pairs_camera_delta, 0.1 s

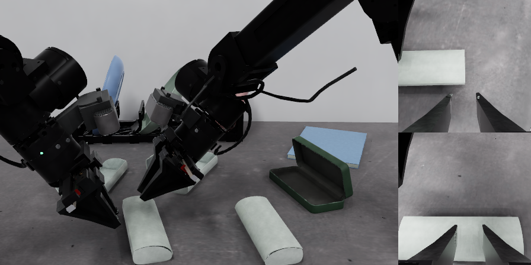R -78 87 685, -68 73 5, -25 -30 92, 25. L -114 105 586, 55 74 40, 24 31 -92, 25. Camera 368, 0 -95 -32

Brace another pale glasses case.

R: position x=+0 y=+1 z=+0 rotation rx=-0.4 ry=+0.4 rz=+0.0 grip=+1 | L: rotation rx=-0.1 ry=-0.1 rz=+0.0 grip=+1
